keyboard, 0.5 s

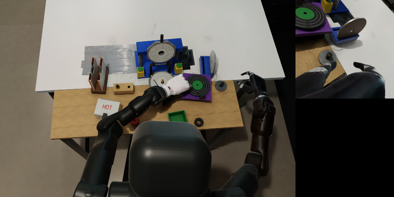R 452 1058 562, -50 63 60, 47 -39 79, 31, tips -19 82 182, -20 131 191, -27 87 128, -44 92 126, -64 97 121. L 196 1107 516, 33 93 16, 82 -37 45, 18, tips -2 106 162, -4 149 168, 13 111 115, 30 104 112, 46 110 111. Camera 1180, 1 92 40, 100 -1 0

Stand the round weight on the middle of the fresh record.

R> a32 f76 w1 k20 q2 j8 z7 L> x18
